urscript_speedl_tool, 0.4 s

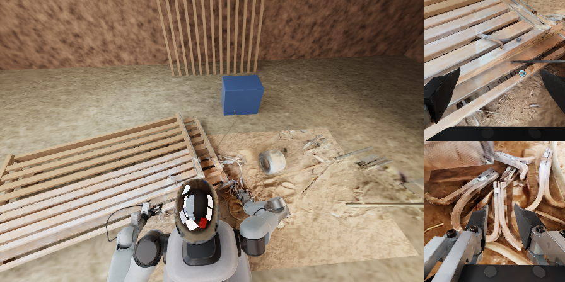R 241 1509 600, -19 67 72, 97 0 25, 31. L -390 1126 375, 17 58 80, 98 0 -21, 92. Camera 1562, 0 77 63, 100 1 0

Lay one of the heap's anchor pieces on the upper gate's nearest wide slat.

speedl(in_tool([-0.001, 0.001, 0.021, 0.00, 0.00, 0.00]), a=5) # right
rq_move(169) # right
speedl(in_tool([0.000, 0.000, 0.000, 0.00, 0.00, 0.00]), a=5) # left
rq_move(0) # left
